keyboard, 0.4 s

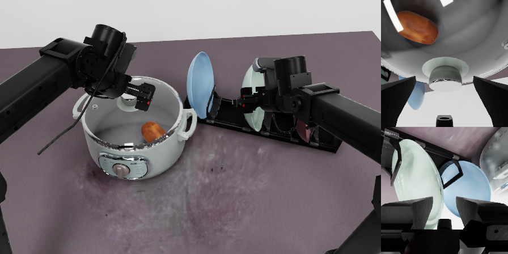R 152 596 610, -40 64 66, -92 -22 -33, 39. L -143 562 583, 21 84 50, -92 0 39, 87. Camera 753, 1 76 65, 100 -1 0

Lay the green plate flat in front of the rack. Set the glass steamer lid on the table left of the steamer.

R> f1 x39 L> s1 x42
